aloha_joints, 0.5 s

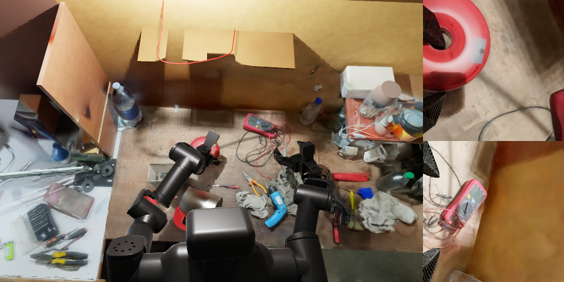R joints 7 -7 -19 -116 10 46 41, 486 -333 182, 79 22 -57, 26 -96 -1, 95. L joints -34 4 -42 -67 25 63 3, 496 -12 14, 33 -26 -91, -57 -82 2, 67. Camera 39 19 1462, 34 -2 -94, -4 -100 1
[-0.598, 0.067, -0.733, -1.161, 0.442, 1.095, 0.050, 0.71, 0.125, -0.125, -0.324, -2.032, 0.183, 0.807, 0.715, 1.00]

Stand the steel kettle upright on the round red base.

[-0.569, 0.168, -0.711, -1.422, 0.634, 1.262, 0.204, 0.75, 0.125, -0.125, -0.324, -2.032, 0.183, 0.807, 0.715, 1.00]
